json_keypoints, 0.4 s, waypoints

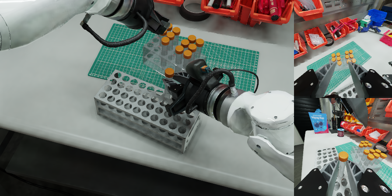R 528 60 135, 56 72 -41, 80 -60 6, 15. L 627 103 215, 55 -44 -71, -63 -77 -1, 31. Camera 13 0 765, 58 13 -80, 21 -98 0
{"right": {"points": [460.7, -25.8, 184.5, 514.3, 70.8, 134.4, 542.4, 49.7, 136.3]}, "left": {"points": [561.2, 155.9, 299.7, 610.9, 83.1, 214.3, 643.5, 122.9, 214.9]}}

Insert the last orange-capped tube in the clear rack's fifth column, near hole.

{"right": {"points": [462.3, -26.5, 261.4, 522.6, 65.7, 212.7, 539.0, 53.4, 214.0]}, "left": {"points": [475.1, 130.7, 356.7, 524.4, 55.8, 272.7, 558.0, 95.9, 273.0]}}
